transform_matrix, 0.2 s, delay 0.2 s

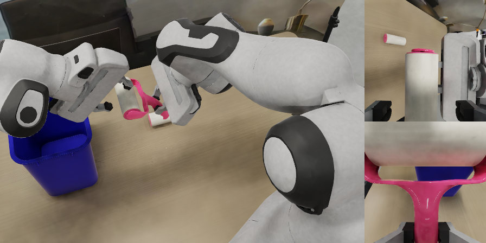R 419 -121 279, 0 65 -76, 100 0 0, 22. L 412 -28 357, -3 -73 -68, 1 -68 73, 67. Camera -190 12 1098, 54 -18 -82, -31 -95 0
right matrix: 0.002 1.000 0.004 0.419 0.761 -0.004 0.648 -0.121 0.648 0.002 -0.761 0.279; gripper: 0.022
left matrix: 1.000 0.006 -0.026 0.412 -0.015 -0.679 -0.734 -0.028 -0.023 0.734 -0.679 0.357; gripper: 0.067

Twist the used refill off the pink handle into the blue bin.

right matrix: 0.004 1.000 0.004 0.417 0.758 -0.006 0.652 -0.121 0.652 0.000 -0.758 0.282; gripper: 0.000
left matrix: 1.000 0.000 0.006 0.417 0.004 -0.683 -0.730 -0.043 0.004 0.730 -0.683 0.339; gripper: 0.069
